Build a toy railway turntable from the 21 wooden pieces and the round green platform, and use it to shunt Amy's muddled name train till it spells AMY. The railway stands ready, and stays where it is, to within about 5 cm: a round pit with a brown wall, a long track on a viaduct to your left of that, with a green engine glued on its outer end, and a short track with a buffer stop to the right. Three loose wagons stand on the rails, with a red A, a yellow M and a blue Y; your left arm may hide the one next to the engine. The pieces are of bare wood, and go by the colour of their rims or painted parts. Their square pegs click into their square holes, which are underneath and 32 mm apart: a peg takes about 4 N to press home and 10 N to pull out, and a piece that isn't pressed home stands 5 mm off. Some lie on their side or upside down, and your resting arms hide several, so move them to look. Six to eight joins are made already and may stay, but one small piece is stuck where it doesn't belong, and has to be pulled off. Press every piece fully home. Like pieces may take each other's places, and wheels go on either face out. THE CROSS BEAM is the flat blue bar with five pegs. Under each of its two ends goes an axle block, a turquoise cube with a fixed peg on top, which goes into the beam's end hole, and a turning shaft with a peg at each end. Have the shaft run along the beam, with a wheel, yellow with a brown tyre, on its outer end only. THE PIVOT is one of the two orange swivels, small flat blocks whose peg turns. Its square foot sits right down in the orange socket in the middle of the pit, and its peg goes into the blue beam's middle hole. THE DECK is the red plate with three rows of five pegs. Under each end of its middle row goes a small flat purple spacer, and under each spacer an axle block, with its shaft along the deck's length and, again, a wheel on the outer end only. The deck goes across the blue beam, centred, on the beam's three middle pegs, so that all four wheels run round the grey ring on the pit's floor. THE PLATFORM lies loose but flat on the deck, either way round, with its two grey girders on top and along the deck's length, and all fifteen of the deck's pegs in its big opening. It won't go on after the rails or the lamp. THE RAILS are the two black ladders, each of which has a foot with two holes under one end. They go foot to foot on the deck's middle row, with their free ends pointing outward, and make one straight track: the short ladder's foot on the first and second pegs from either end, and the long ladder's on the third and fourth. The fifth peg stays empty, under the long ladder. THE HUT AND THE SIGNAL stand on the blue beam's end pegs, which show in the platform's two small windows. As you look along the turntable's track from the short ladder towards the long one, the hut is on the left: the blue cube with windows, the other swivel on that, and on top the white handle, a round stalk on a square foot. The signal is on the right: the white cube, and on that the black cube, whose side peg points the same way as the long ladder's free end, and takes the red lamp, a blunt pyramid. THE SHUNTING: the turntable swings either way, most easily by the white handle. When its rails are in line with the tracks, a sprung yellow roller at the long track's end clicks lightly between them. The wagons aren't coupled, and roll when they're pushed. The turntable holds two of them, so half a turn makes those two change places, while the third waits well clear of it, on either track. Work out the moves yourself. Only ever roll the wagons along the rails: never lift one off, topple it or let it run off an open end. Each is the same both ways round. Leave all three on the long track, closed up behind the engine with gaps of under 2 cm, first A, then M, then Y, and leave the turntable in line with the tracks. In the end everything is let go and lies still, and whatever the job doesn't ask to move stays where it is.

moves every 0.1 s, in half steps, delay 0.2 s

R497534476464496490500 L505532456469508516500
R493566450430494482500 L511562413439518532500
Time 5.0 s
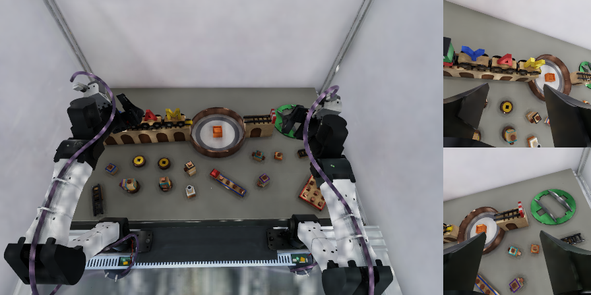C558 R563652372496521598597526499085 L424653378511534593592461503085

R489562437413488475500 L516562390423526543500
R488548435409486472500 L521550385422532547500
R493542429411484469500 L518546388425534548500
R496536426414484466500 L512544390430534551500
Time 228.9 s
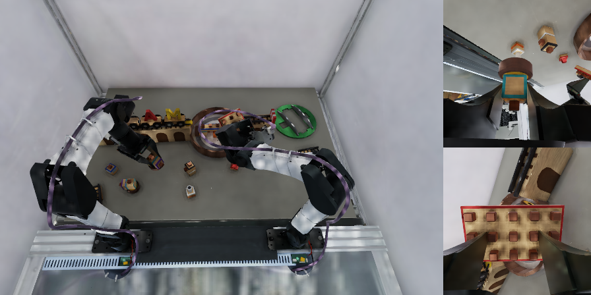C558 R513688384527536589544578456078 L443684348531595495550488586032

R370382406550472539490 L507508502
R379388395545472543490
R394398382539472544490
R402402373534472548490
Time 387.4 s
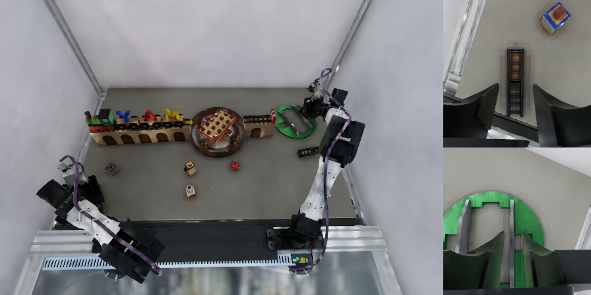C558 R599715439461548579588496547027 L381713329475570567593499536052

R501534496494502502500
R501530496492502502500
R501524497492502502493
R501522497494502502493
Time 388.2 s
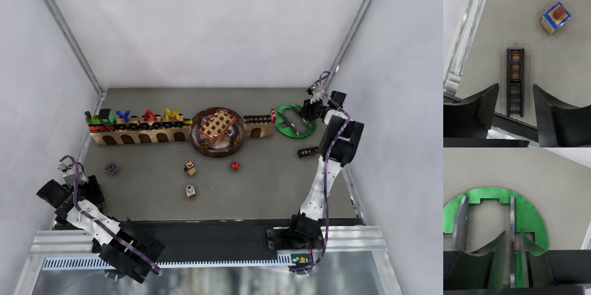C558 R599718439460549578588497547020 L381713329475570567593499536052

R502502499498500501494
R503496501500500500494
R503494501500500500481
R503494503502500499485
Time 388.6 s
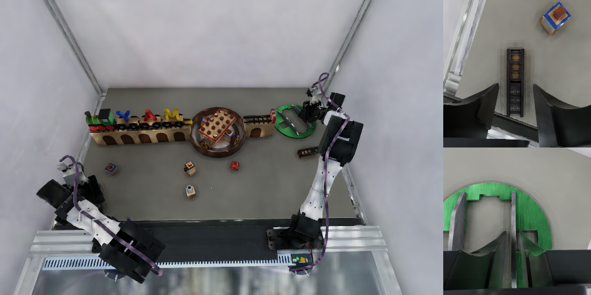C558 R598720438460550577588499547015 L381713329475570567593499536052

R504492505502500499491
R504492505502500499495
R504492505502500499494
R503494503502502499494
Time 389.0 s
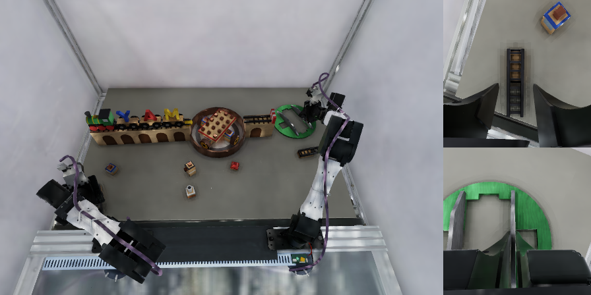C558 R598721438460550577588499547006 L381713329475570567593499536052

R503494503
R503494503
R503494503
R503494503
R503494503
R503494503
R503494503
R501494502
R501496502
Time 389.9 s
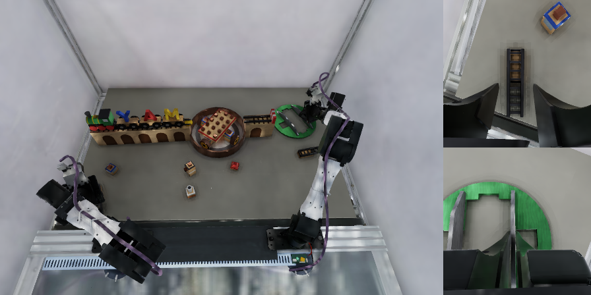C558 R599720438460550577588499547006 L381713329475570567593499536052

hold
hold
hold
hold
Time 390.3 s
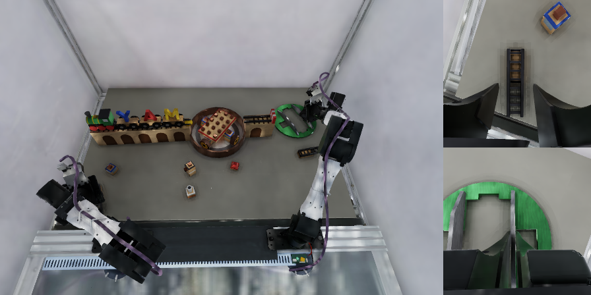C558 R599720439461550577589498546006 L381713329475570567593499536052

R503480491492504500494
R507462481485508500494
R525416461476530489494
R543370443468552478494
R534324429467570475494
R516302424470578476494
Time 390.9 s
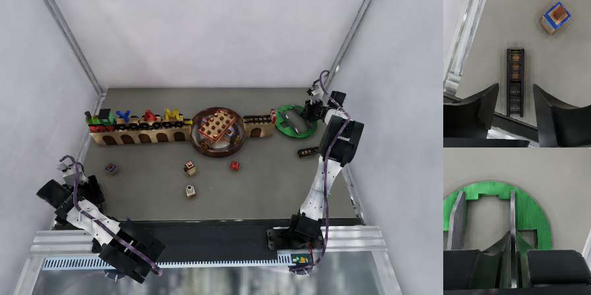C558 R602716435469558575593500538006 L381713329475570567593499536052

R478312423474582483494
R453332422478586490494
R431358421484588497494
R425366419492590500494
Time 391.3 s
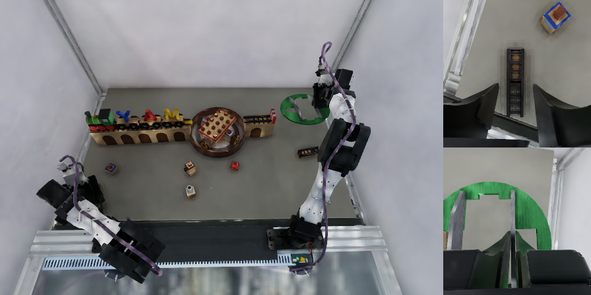C558 R600685428503566575599491504006 L381713329475570567593499536052

R414368426506590505494
R411364429516590505494
R402368434530586508494
R396372436538582509494
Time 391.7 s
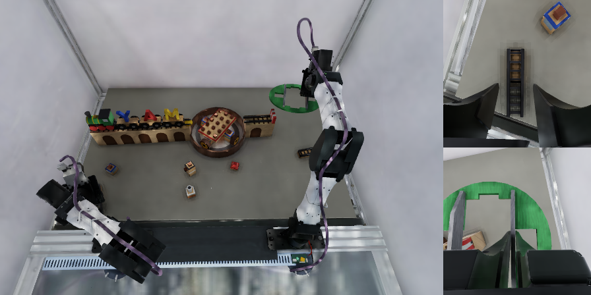C558 R582667421527567570595493470006 L381713329475570567593499536052

R388386443545576511494
R381394447552570513494
R374420458553560515494
R366450466550550514494
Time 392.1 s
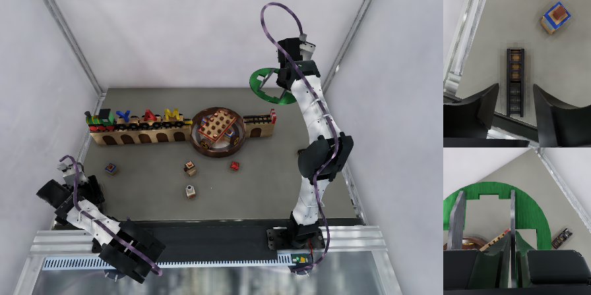C558 R559650415542555572583509445006 L381713329475570567593499536052

R364504479538538509494
R360542489528528504494
R372582492515516493494
R383600494507508487494
